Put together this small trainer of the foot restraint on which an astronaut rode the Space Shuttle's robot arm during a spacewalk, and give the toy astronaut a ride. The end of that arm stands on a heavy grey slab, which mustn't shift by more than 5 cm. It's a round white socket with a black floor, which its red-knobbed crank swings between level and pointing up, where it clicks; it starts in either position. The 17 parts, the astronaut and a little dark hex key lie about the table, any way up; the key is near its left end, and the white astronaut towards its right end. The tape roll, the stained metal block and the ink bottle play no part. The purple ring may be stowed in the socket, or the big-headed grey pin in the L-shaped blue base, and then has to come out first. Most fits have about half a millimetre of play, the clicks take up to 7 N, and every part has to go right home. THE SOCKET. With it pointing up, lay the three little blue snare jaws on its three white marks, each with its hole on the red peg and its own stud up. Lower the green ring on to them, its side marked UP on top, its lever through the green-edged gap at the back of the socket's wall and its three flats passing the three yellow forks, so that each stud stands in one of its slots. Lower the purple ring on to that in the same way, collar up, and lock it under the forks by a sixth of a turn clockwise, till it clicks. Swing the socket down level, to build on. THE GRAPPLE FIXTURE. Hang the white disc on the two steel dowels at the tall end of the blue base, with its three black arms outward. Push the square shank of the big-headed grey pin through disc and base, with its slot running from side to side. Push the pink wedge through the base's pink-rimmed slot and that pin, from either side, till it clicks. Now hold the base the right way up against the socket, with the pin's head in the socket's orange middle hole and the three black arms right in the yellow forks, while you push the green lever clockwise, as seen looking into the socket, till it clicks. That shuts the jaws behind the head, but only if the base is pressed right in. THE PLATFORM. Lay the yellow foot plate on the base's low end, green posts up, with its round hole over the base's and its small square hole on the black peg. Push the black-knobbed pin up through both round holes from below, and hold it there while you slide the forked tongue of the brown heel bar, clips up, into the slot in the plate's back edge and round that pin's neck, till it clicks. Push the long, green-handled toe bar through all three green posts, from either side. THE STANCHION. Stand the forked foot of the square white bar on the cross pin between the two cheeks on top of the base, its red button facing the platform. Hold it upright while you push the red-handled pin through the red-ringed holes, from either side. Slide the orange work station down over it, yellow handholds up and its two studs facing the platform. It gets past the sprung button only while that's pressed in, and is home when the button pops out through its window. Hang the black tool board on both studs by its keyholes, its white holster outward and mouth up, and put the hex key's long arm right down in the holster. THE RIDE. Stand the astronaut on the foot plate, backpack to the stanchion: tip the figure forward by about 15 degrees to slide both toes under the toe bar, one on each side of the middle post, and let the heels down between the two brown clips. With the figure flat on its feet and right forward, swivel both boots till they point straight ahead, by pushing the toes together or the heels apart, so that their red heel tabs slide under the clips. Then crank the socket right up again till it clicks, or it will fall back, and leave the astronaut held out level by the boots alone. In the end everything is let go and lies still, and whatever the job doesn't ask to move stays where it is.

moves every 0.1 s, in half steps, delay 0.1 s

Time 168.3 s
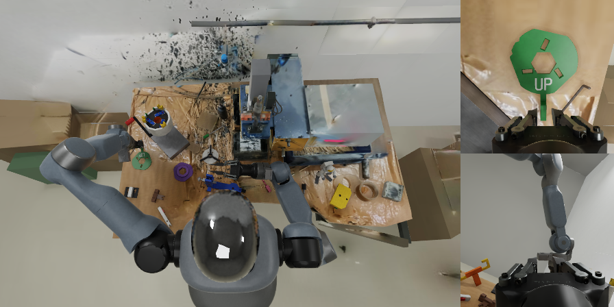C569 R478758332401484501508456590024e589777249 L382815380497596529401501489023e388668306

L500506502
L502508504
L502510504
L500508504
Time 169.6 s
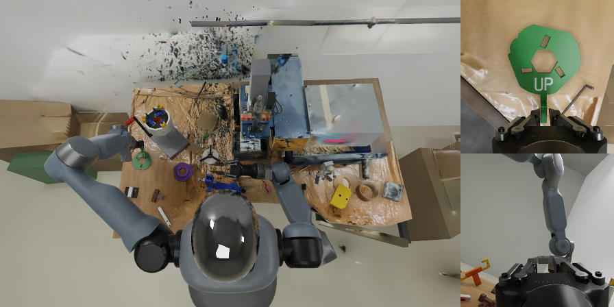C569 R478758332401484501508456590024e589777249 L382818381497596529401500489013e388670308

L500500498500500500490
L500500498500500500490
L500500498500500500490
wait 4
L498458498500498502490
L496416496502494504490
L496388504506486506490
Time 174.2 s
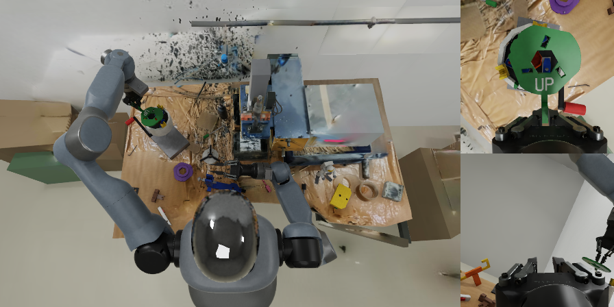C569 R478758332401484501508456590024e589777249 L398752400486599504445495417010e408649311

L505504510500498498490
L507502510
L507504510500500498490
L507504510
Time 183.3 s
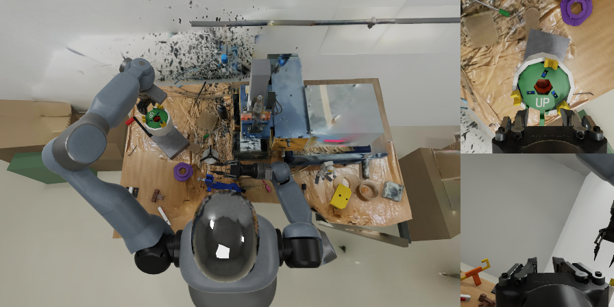C569 R478758332401484501508456590024e589777249 L413747394479597513449500414052e410639303

L513512491
L508514495
L506518496
L506518496
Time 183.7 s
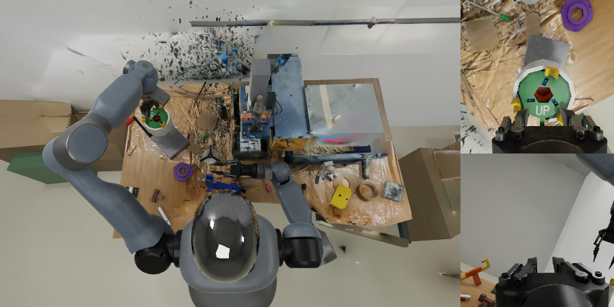C569 R478758332401484501508456590024e589777249 L416749392480597512450500414052e410639303

L504518496
L502516498
L502514498
L502514498
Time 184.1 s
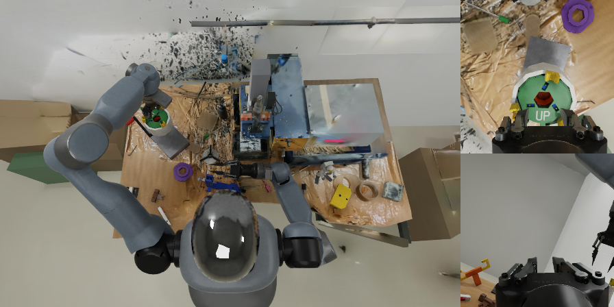C569 R478758332401484501508456590024e589777249 L417751392480597512449500414052e410640304

L502512498
L502512496
L502512498
L502514498
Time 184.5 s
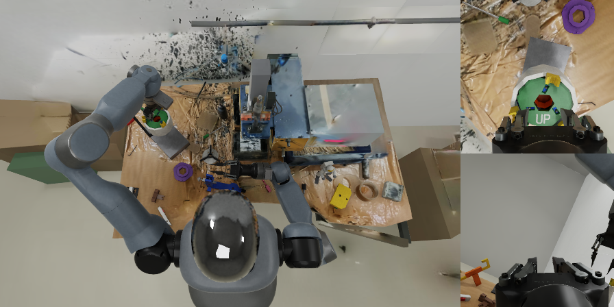C569 R478758332401484501508456590024e589777249 L418753392480597512449500414052e410640305

L500512498
L500512498498498500500
L500512498
L502512498
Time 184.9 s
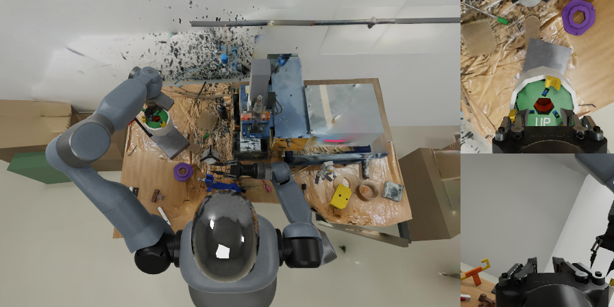C569 R478758332401484501508456590024e589777249 L418755391480597511450500413052e410641305

L502510498e492508503
L502510498e492508503
L502506498
hold
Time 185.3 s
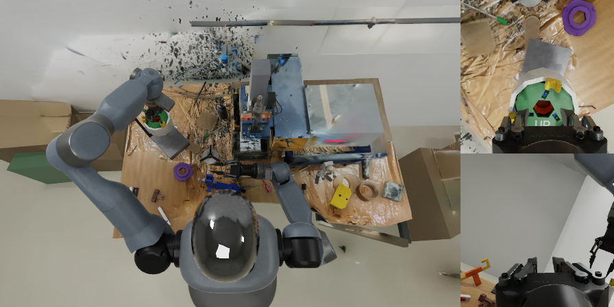C569 R478758332401484501508456590024e589777249 L418757391480597511450500413052e409642306

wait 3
L498506498
L498508498
L498510498498500498500
L498512498
L496510500
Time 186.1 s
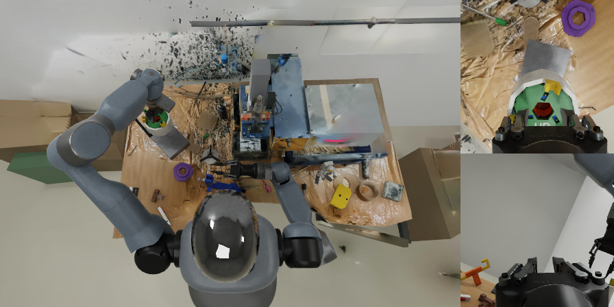C569 R478758332401484501508456590024e589777249 L418758391480598510450499413052e409642306

L498510500
L498510500
L498510500
L498508500
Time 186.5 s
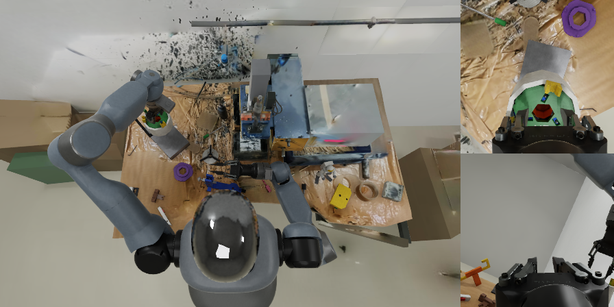C569 R478758332401484501508456590024e589777249 L418760391481598510450499413052e409643307

L498508500
L496508500
L496508500
L498508498
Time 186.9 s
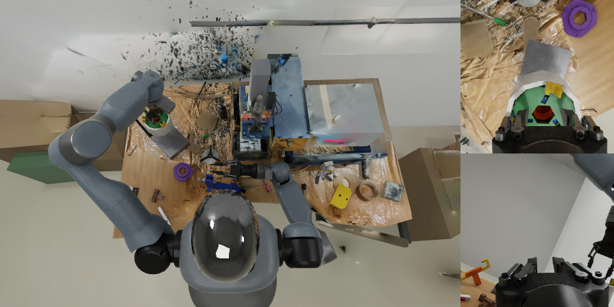C569 R478758332401484501508456590024e589777249 L418761391481598510450499413052e409644307

L498510498
L500500500
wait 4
L500504500
L500508500500498500500
L500508500500494500500
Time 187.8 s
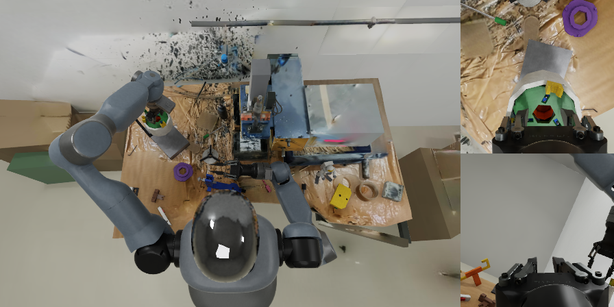C569 R478758332401484501508456590024e589777249 L418761391481598510451499413052e409644308

L500508500500492500500
L500508498500492500500
L502508498500494500500
L502508496500494500500
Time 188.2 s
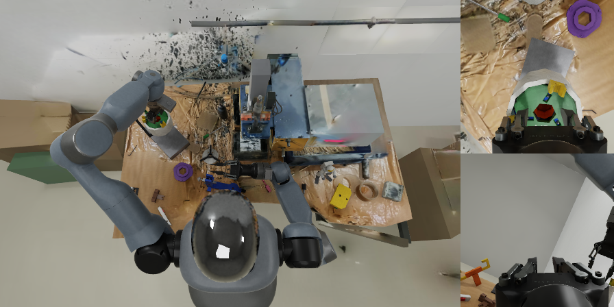C569 R478758332401484501508456590024e589777249 L418761392480597510455500411052e410644308

L502508496498498498500
L502508496498504498500
L502508496
L502508496
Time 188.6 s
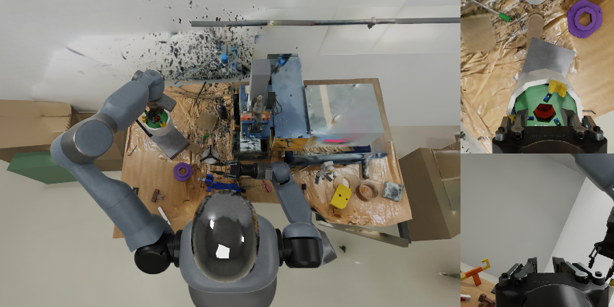C569 R478758332401484501508456590024e589777249 L418761392480597510455500411053e410644308

L502506496
L502506496
L500500500
hold
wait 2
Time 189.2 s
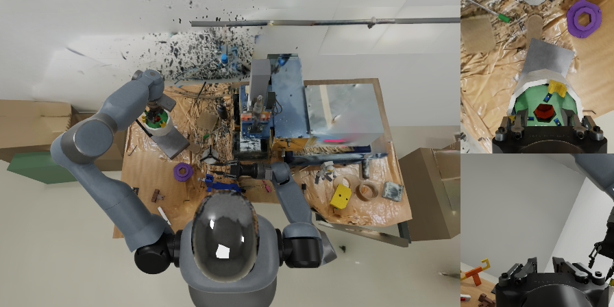C569 R478758332401484501508456590024e589777249 L418761392480598510455500411053e410644308

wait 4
L506458496500498498500
L511414491502496496500
L510426503504498498500
L504470506
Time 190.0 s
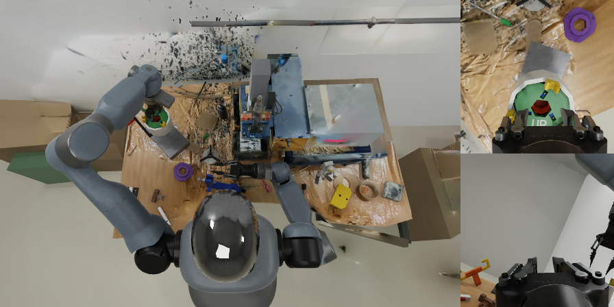C569 R478758332401484501508456590024e589777249 L419752390482598509457500410053e409641305

hold
hold
hold
L510494493502496496520
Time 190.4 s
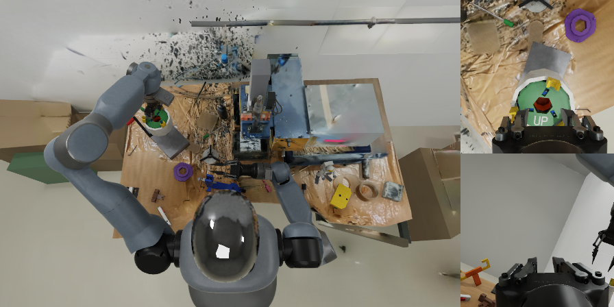C569 R478758332401484501508456590024e589777249 L419751390482598509457500410053e409640304

L517490485501494490520
L521488480501494488515
L521488480501494490505
L523488480501494490500
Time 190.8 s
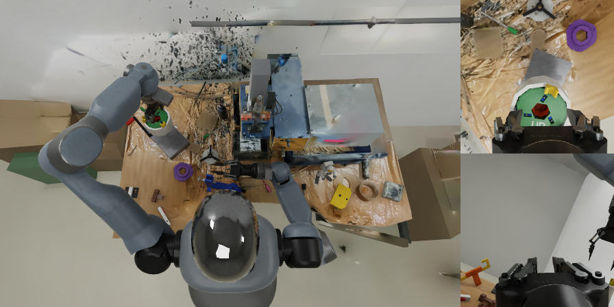C569 R478758332401484501508456590024e589777249 L422749387488599509461503408072e407639301

L523488480501492490500
L521496480501492490500
L520504478499492492500
L520506476499490492500
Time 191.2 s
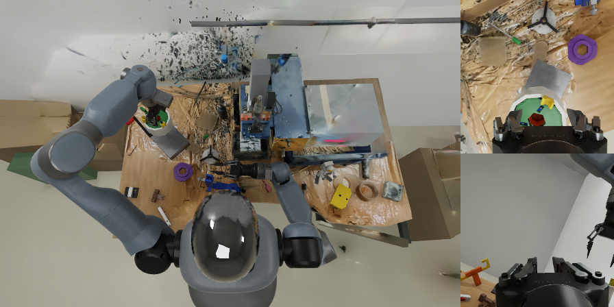C569 R478758332401484501508456590024e589777249 L426748383494599508467506406072e404639298

L520506478501490492500
L518504479501492492500
L518506479499492492500
L517510481500492494500
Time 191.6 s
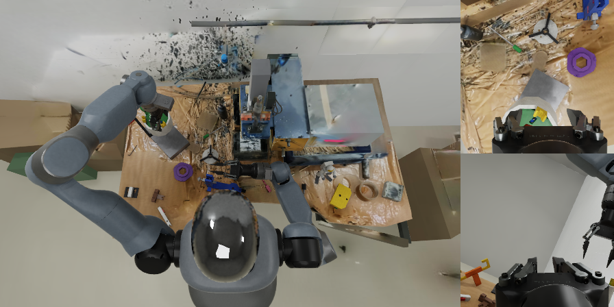C569 R478758332401484501508456590024e589777249 L430750378500600508475507404072e401639295

L515514481500492496500
L512516479500492496500
L510516479500490496500
L510518477500490496500
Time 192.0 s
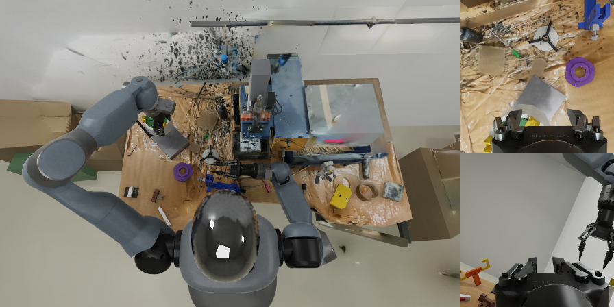C569 R478758332401484501508456590024e589777249 L433753374502600507482508402072e399640293

L512518477500492496500e481512491
L512518477500492496500
L511510487
L509514487498496498500
